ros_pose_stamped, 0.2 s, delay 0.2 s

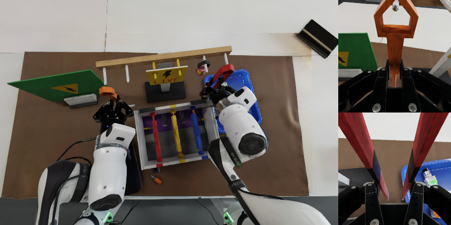R 668 -184 227, 70 6 -71, 5 -100 -3, 47. L 585 205 303, 84 15 -52, 18 -98 1, 20. Camera 454 18 866, 15 -2 -99, 0 -100 2
right_pose: {position: {x: 0.6682, y: -0.1841, z: 0.2273}, orientation: {x: -0.925, y: -0.019, z: -0.379, w: 0.023}}
right_gripper: {position: 0.0472}
left_pose: {position: {x: 0.5849, y: 0.2047, z: 0.3030}, orientation: {x: -0.868, y: -0.079, z: -0.489, w: 0.040}}
left_gripper: {position: 0.0201}

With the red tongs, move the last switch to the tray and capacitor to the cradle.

right_pose: {position: {x: 0.6856, y: -0.1823, z: 0.2367}, orientation: {x: -0.922, y: -0.033, z: -0.386, w: 0.024}}
right_gripper: {position: 0.0474}
left_pose: {position: {x: 0.5849, y: 0.2047, z: 0.3031}, orientation: {x: -0.868, y: -0.079, z: -0.489, w: 0.039}}
left_gripper: {position: 0.0003}
